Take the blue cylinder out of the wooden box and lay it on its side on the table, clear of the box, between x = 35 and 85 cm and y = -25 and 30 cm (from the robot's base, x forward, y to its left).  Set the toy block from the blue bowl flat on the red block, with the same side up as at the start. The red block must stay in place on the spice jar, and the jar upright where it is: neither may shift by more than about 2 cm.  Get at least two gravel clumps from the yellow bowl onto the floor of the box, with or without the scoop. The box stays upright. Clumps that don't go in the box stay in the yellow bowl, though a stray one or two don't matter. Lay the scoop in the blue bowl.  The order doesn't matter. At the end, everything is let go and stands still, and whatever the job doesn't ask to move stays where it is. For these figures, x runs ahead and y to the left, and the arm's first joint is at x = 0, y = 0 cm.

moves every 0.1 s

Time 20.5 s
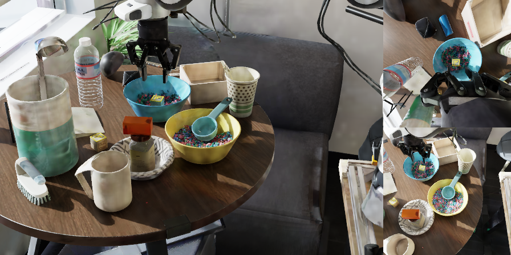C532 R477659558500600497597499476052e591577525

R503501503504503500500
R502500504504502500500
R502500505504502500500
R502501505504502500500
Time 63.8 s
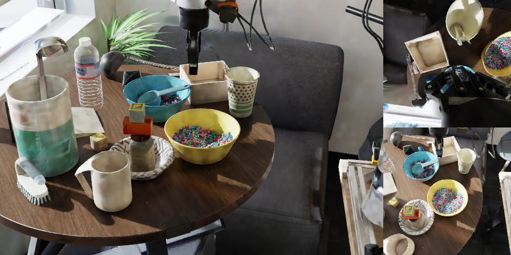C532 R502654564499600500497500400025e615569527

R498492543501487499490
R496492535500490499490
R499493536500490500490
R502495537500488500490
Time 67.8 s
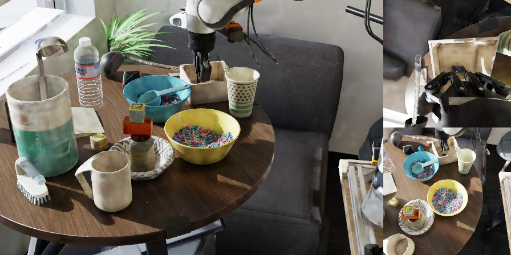C532 R508679588500600500520500402025e605572531

hold
hold
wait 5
R501499499500500501514
R501499499500500501514
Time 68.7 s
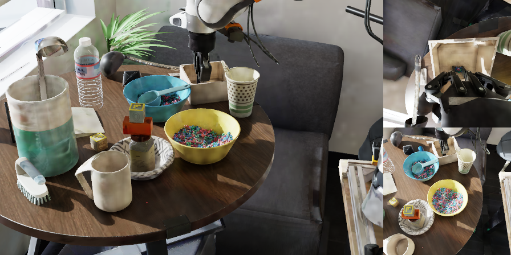C532 R508679588500600500520500402028e605572531

R501499499500500501514
R501500499500500500507
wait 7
R501489500
R500477500
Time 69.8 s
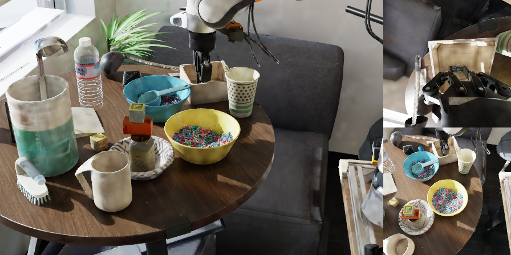C532 R508679588500600499520499402038e606572531

R500456500
R499440501
R498429503502500500540
R498426504503500500540
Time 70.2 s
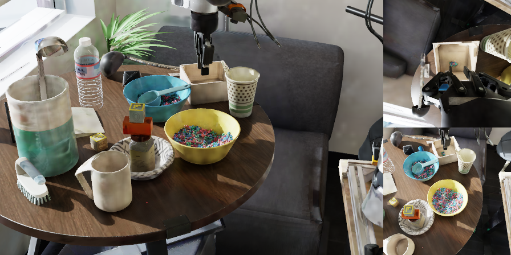C532 R509663587499600497520497402046e611570531

R498436504503500499540
R497447504503501498536
R496468504503501498526
R495484505504502497517
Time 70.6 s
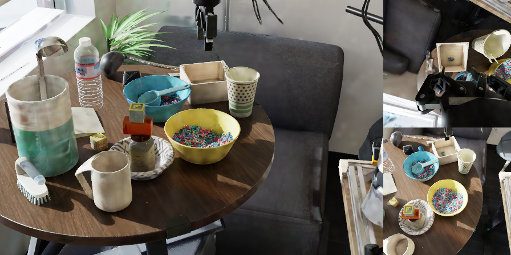C532 R509647587498600497521497402084e615569530

R495495505504502497507
R496500505504502497500
R495500505504501497500
R495500505504501497500
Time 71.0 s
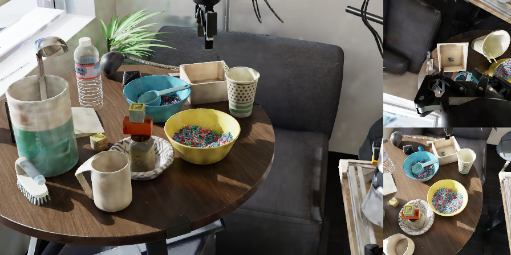C532 R509647587499600498520498402087e614569530

R495500505503501498500
R495500504
R497500503
R499500502
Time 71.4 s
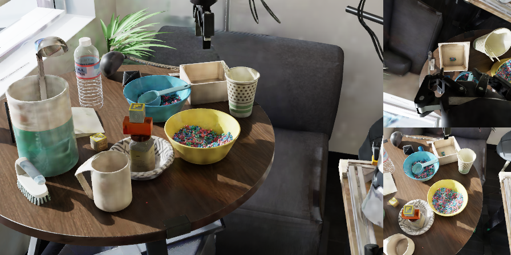C532 R508647587500600500520500402087e613570530

hold
hold
hold
hold
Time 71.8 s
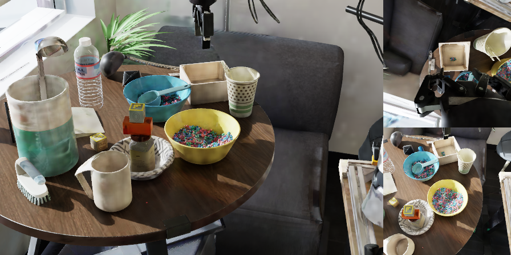C532 R508647588500600500520500402087e612570530

hold
hold
hold
hold
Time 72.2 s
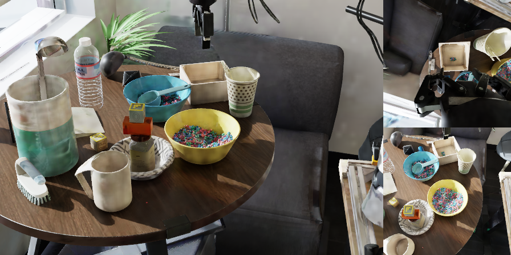C532 R508647588500600500520500402087e612570530

hold
hold
hold
hold
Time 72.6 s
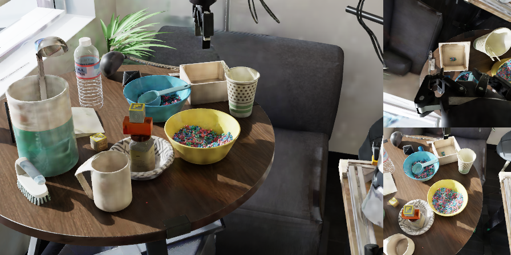C532 R508647588500600500520500402087e612570530

hold
hold
hold
hold
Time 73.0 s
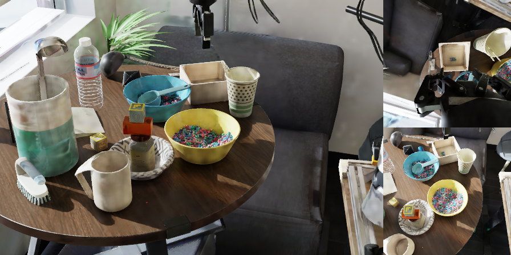C532 R508647588500600500519500402087e612570530

done
